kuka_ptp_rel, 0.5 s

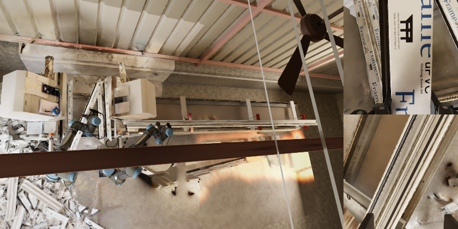R joints -138 -107 -76 -77 108 18, 404 -772 433, 33 6 -94, -85 -42 -33, 87. L joints -116 -99 -92 -67 113 -5, 534 -37 407, 37 25 -90, -25 -90 -35, 46. Camera -2 -2 2652, 22 -39 -90, -9 -92 38

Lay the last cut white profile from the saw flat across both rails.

R: PTP_REL {A1 -0.67, A2 -2.57, A3 2.25, A4 1.20, A5 -0.63, A6 2.46}
R: GRIP(87.1)
L: PTP_REL {A1 1.19, A2 -3.02, A3 1.07, A4 0.20, A5 -2.54, A6 -2.75}
L: GRIP(4.8)
